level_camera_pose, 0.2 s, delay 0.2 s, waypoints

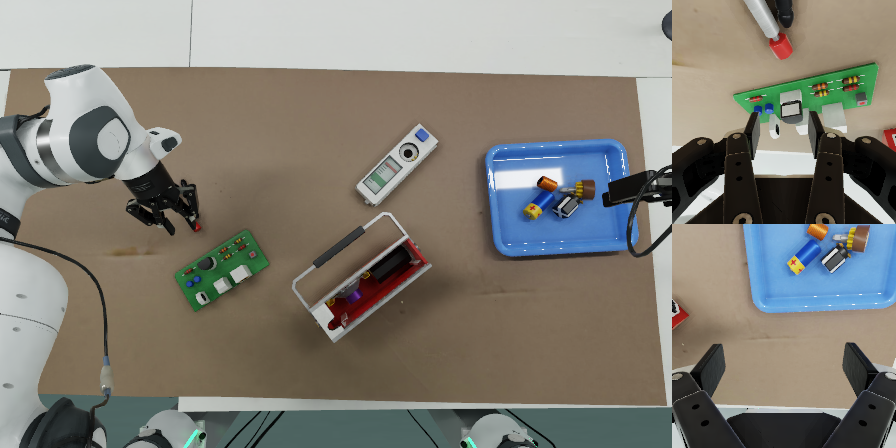R 438 530 94, -2 100 -6, 100 2 0, 87. L -333 771 81, 16 80 -58, 97 -2 25, 45. Camera 867, 0 99 11, 100 0 0
R609633274498600494600502500087 L417693270516580442597498525045

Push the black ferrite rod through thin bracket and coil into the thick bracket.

R609633274498600494600502500088 L412697284517583446595500530042
